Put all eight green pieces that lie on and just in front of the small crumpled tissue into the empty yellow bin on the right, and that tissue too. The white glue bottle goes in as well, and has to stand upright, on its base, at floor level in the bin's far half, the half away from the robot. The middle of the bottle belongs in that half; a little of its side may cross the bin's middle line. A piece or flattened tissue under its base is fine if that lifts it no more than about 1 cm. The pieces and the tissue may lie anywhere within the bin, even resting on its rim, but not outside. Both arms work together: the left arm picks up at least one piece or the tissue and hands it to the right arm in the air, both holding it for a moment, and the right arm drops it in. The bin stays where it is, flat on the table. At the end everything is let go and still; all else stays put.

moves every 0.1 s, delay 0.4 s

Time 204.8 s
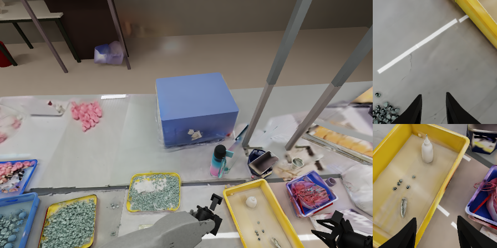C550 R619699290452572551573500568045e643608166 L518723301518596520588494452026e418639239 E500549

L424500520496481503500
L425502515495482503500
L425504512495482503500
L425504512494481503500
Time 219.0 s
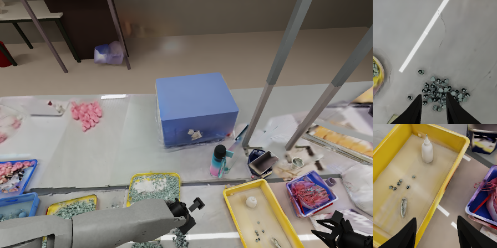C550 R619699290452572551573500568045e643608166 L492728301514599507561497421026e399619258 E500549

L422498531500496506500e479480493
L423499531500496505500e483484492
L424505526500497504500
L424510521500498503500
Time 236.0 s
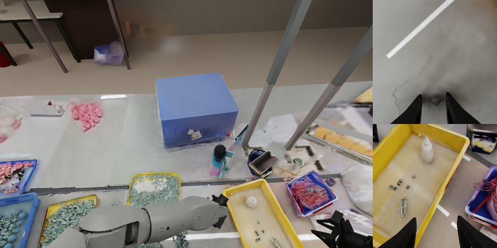C550 R616701286453572552574500567045e638610162 L524749304499600502579502438026e440636267 E500549

L497502497
L497502497
L498502497
L498502497
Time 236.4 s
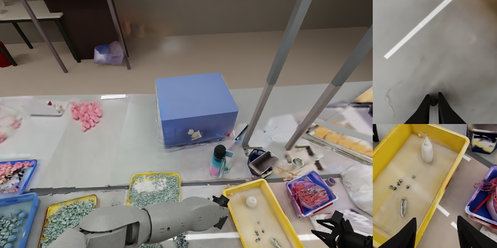C550 R616701286453572552574500567045e638610162 L525750303500600501579500438009e441637267 E500549

L499501497
L499501498
L500501498
L500501498
hold
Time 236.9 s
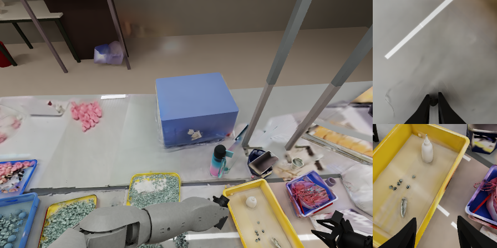C550 R616701286453572552574500567045e638610162 L525750303500600502579501438009e441637267 E500549

L499501498
L499501498
L499501498
L499501498
L499501498
L499501499
L498497500
L497493501
L498483501500501499500
L501473504
L509454506503503497500
L515439507504504496500
L532446505507507492500
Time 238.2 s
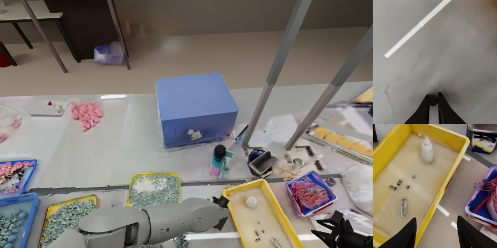C550 R616701286453572552574500567045e638610162 L524749301500600501579501438009e439636267 E500549

L546460505510510490500
L561478500511512489500
L573486494510513488500
L578492493511515487500
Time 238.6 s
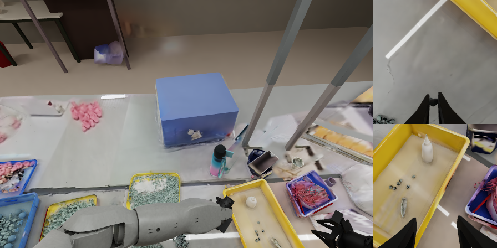C550 R616701286453572552574500567045e638610162 L528733298503600503575499434009e433635268 E500549

L574494496512515486500
L560511503509509491500e544513487
L551526505505503496500e552519474
L535537502e548519471
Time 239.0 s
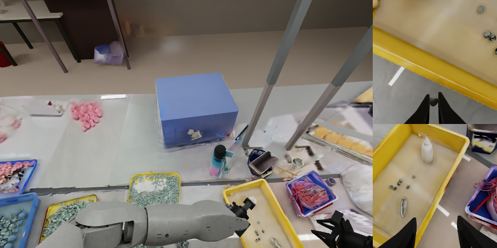C550 R616701286453572552574500567045e638610162 L550728295519597514562499422009e440635270 E500549

L526540488e541515473
L519521492
L512506502
L508495511501500499511
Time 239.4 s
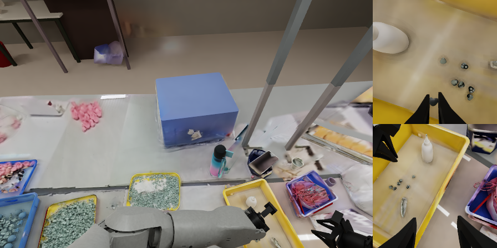C550 R617701286453572552574500567045e638610162 L571735297531592522554503416009e456638267 E500549

L503494514501500500511e502503493
L498483513501500499508e490504493
L493475508
L476464502
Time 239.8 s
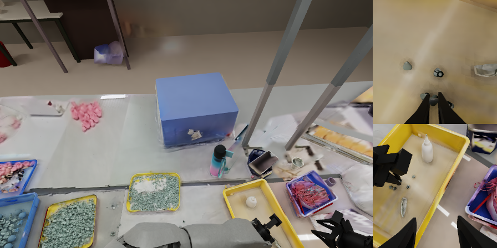C550 R617701286453572552574500567045e638610162 L577745289532593519552500415010e466643258 E500549

L465452511
L452460518500494501508
L444474522499489502508
L435490519497486503505
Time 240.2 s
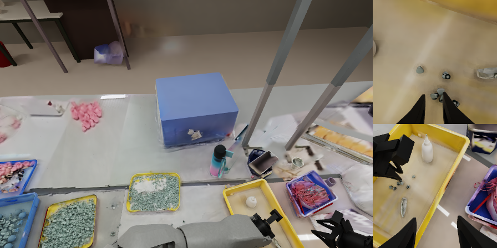C550 R617701286453572552574500567045e638610162 L576738291532593519552499414019e461643257 E500549

L430500511496487503500e447493493
L426505508495487503500e447489495
L425501518496486503500
L426497524498485503500
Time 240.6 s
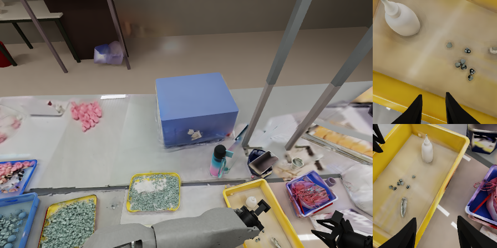C550 R616701286453572552574500567045e638610162 L559724297529593521561499420026e443643257 E500549

L428497521498486503500
L429499515497487503500e455481493
L428501512496487503500e456479494
L426499518497486503500
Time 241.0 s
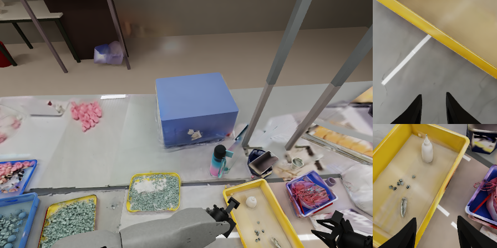C550 R616701286453572552574500567045e638610162 L530727298521596517574495433026e423640252 E500549

L426497523498485503500
L427497521498486503500
L428497518497487503500
L428499515496486503500
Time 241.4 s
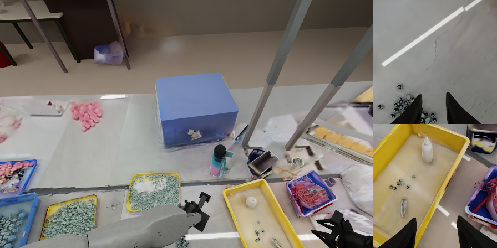C550 R616701286453572552574500567045e638610162 L503729301515598513585494448026e406634248 E500549

L428499515496486503500
L427499517497485503500e473477497
L427498518497484503500e476477499
L427500520497487503500
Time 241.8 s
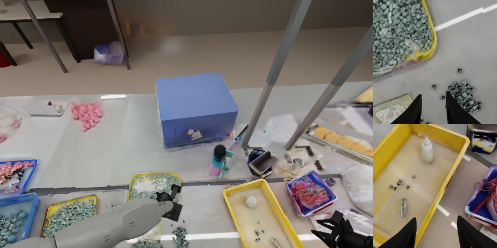C550 R616701286453572552574500567045e638610162 L475729308508599511594496466026e393626244 E500549

L429501523499489503500
L430504523500492502500
L431507520500494501500
L433509520500495502500
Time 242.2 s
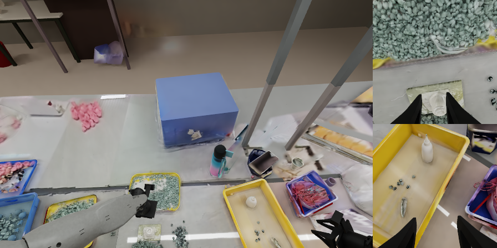C550 R616701286453572552574500567045e638610162 L450731309504600504599497485026e384620241 E500549

L438509519500495502500
L457506517500496502500
L474502515500497501500
L492500513
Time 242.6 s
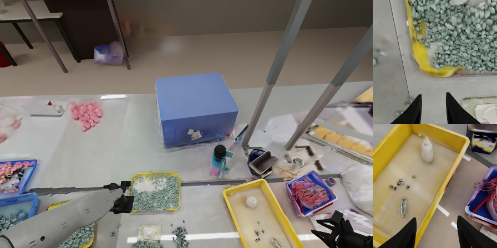C550 R616701286453572552574500567045e638610162 L420737315502600501600499498026e379614240 E500549

L500500513e502496512
L502500512e501495513
L501497517
L499496520504499500500
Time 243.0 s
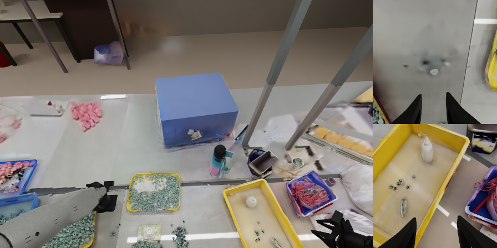C550 R616701286453572552574500567045e638610162 L401741317498600499600502504026e379613241 E500549

L501499516503500500500
L504501512
L505501512
L504502511
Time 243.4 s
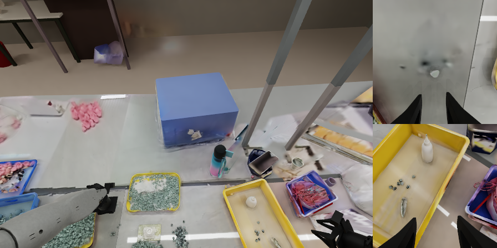C550 R616701286453572552574500567045e638610162 L401744317499600498600501503026e379613244 E500549

L503502510e503498511
L503498511e501496510
L504493515
L504490518503499499500
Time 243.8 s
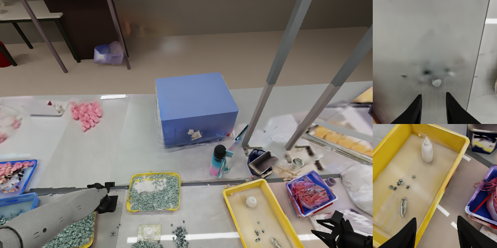C550 R616701286453572552574500567045e638610162 L400746318499600499600501503026e381614245 E500549

L504492515
L503494512
L503494512
L503495510
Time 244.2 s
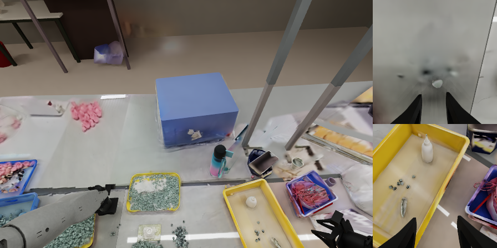C550 R616701286453572552574500567045e638610162 L400748316498600498600502503026e381614246 E500549

L502496507
L501499502
hold
hold
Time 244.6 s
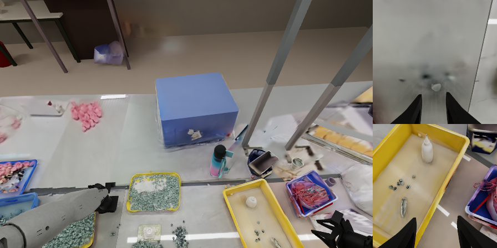C550 R616701286453572552574500567045e638610162 L401747319499600499600501503026e382614247 E500549

L500501500500496500500
L501503499500492500500
L502503499500491500500
L501506494499491500500
L500507493499491500500
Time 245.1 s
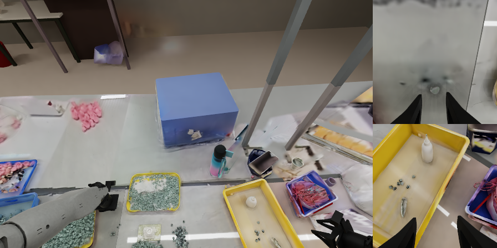C550 R616701286453572552574500567045e638610162 L401746320499600500600501504026e382614247 E500549

L499506494499491500500
L500504497500491500500
L500504498500490501500
L499504497499494501500
